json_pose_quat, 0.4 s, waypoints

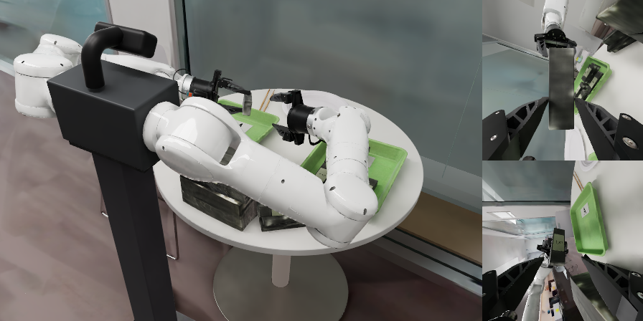R 454 -127 261, 32 91 -27, -19 -22 -96, 65. L 499 -7 241, 27 -96 -10, -31 1 -95, 41. Camera -537 -608 922, 69 41 -60, 50 -86 -1
{"right": {"position": [0.454, -0.127, 0.261], "rotation": [0.600, -0.778, 0.173, -0.070], "gripper": 0.065}, "left": {"position": [0.499, -0.007, 0.241], "rotation": [0.008, 0.211, -0.711, 0.670], "gripper": 0.041}}

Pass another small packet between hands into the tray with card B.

{"right": {"position": [0.449, -0.107, 0.275], "rotation": [0.648, -0.738, 0.185, -0.032], "gripper": 0.066}, "left": {"position": [0.503, -0.025, 0.252], "rotation": [0.001, 0.176, -0.674, 0.718], "gripper": 0.026}}
